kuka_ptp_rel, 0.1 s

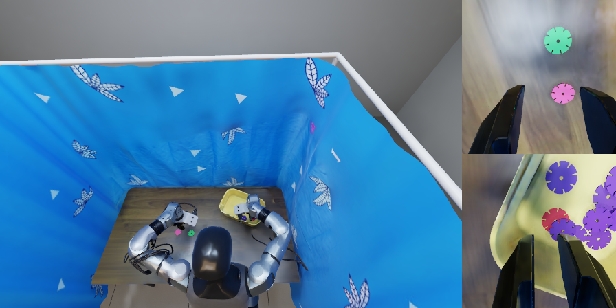R joints -92 -49 80 9 12 40 74, 314 -131 80, -2 1 -100, 100 10 -2, 16. L joints -93 87 -89 -12 -17 19 -71, 251 211 96, -4 -10 -99, -97 23 1, 40. Camera -82 -58 1075, 64 4 -77, 4 -100 -2

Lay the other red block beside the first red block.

R: PTP_REL {A1 0.49, A2 0.43, A3 0.25, A4 0.81, A5 -0.23, A6 -0.96, A7 -0.50}
R: GRIP(2.3)
